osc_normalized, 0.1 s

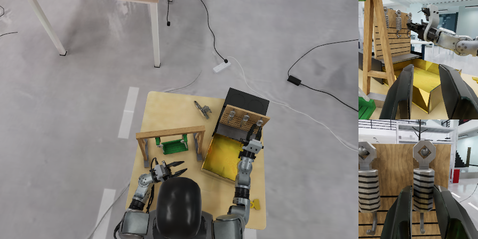R 397 -297 198, 92 -26 29, -27 -96 -1, 20. L 227 -2 131, 36 -89 27, -93 -37 2, 26. Camera 9 22 1073, 42 1 -91, 7 -100 2

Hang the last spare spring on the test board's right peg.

[0.006, -0.003, -0.004, 0.000, 0.000, 0.000, 1.00, 0.000, 0.000, 0.000, 0.000, 0.000, 0.000, 0.35]
